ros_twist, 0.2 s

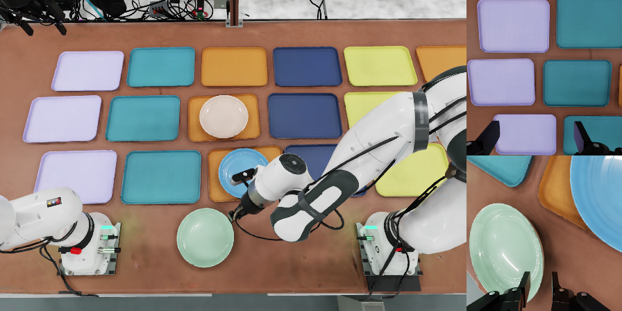R 44 7 74, -24 42 -88, 45 -75 -48, 29. L 501 534 435, 0 0 -100, 2 -100 0, 89. Camera -102 10 1043, 36 1 -93, 0 -100 -1

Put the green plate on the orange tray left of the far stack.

right_twist: {linear: {x: 0.001, y: 0.001, z: -0.002}, angular: {x: 0.00, y: 0.00, z: 0.00}}
right_gripper: {position: 0.030}
left_twist: {linear: {x: 0.000, y: 0.000, z: 0.000}, angular: {x: 0.00, y: 0.00, z: 0.00}}
left_gripper: {position: 0.089}
